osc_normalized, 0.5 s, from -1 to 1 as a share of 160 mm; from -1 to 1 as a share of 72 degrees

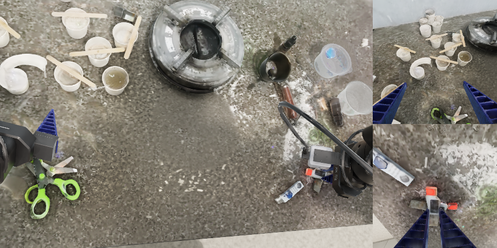R 237 -330 21, 0 -1 -100, 96 -28 0, 19. L 345 318 178, 79 -22 -57, -27 -96 -1, 103. Camera 155 195 717, 27 -26 -93, -7 -97 25

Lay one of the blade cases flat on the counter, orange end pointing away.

[-0.002, -0.001, 0.220, 0.003, 0.001, -0.002, 0.87, 0.000, 0.000, 0.000, 0.000, 0.000, 0.000, -1.00]
